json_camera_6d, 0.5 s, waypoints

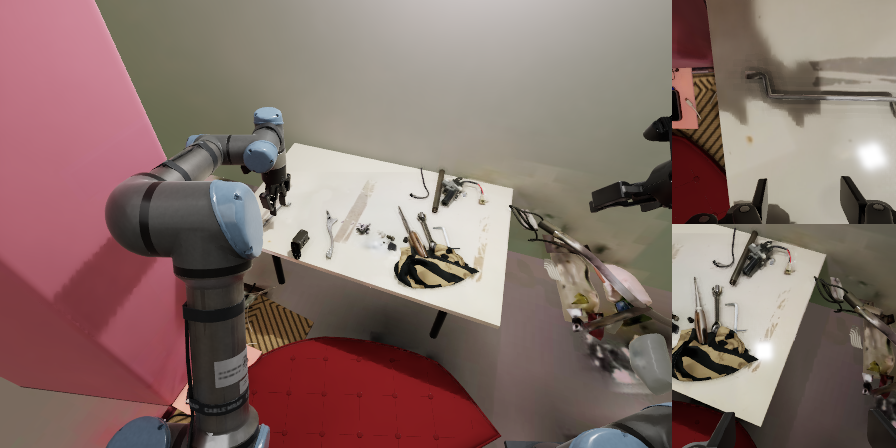R 508 -31 647, 2 22 97, 100 -1 -2, 88. L -186 -52 1144, -2 74 67, 43 -60 68, 54. Camera 911, -2 -67 -74
{"right": {"position": [0.508, -0.031, 0.647], "rotation": [-0.001, -0.975, 0.224, 1.000, -0.006, -0.024], "gripper": 0.088}, "left": {"position": [-0.186, -0.052, 1.144], "rotation": [-0.904, -0.303, 0.302, 0.427, -0.600, 0.676], "gripper": 0.054}}

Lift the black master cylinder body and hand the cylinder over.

{"right": {"position": [0.508, -0.031, 0.647], "rotation": [-0.001, -0.975, 0.224, 1.000, -0.006, -0.023], "gripper": 0.088}, "left": {"position": [-0.131, 0.004, 1.114], "rotation": [-0.842, 0.399, -0.362, -0.539, -0.621, 0.569], "gripper": 0.054}}
